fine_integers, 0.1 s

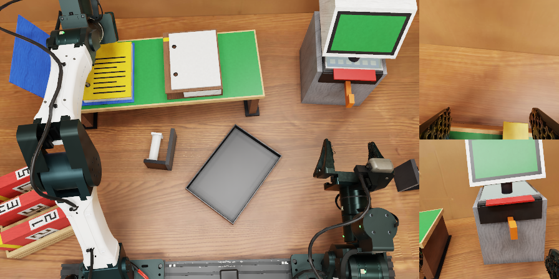R 242 -263 216, 100 -6 1, -6 -99 -11, 97. L 597 302 188, 71 10 -69, 11 -99 -3, 60. Camera 16 22 931, 34 1 -94, -3 -100 -2
24157,-26282,21574,-21832,1859,-22076,9666,59702,30171,18835,-28280,-1401,-12001,5962

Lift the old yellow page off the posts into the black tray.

24154,-26282,21597,-21824,1860,-22083,9666,59583,27888,15249,-28877,-546,-11899,6030
